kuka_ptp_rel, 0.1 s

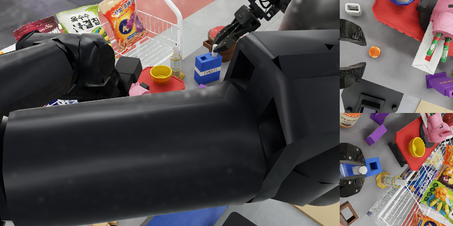R joints 11 -44 -18 -105 -5 35 67, 429 -386 131, 46 53 -71, 75 -66 0, 19. L joints -104 51 -116 -123 93 56 6, 340 123 136, 5 -27 -96, -94 -35 4, 38. Camera -13 426 726, 44 -55 -71, -78 -62 0

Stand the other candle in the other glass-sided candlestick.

R: PTP_REL {A1 0.13, A2 -0.40, A3 -0.74, A4 -1.14, A5 -0.32, A6 1.26, A7 0.50}
R: GRIP(0.0)
L: PTP_REL {A1 -1.52, A2 8.38, A3 -0.07, A4 -3.49, A5 -6.72, A6 -3.55, A7 -8.48}
L: GRIP(36.5)
